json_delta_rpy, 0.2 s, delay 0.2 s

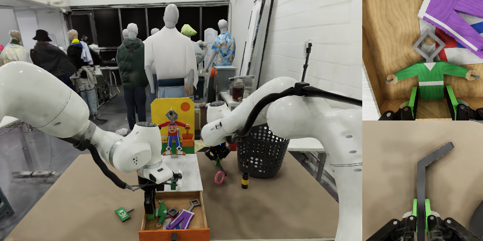R 691 -180 19, 23 -5 -97, 14 -99 8, 13. L 342 111 27, 0 0 -100, -100 -4 0, 44. Camera -309 -14 611, 94 1 -34, 1 -100 -2

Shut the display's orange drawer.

{"right": {"grip": 0.00}, "left": {"position": {"x": -11.5, "y": -6.0, "z": 26.5}, "rotation": {"roll": 0.8, "pitch": -1.7, "yaw": -5.9}, "grip": 0.61}}
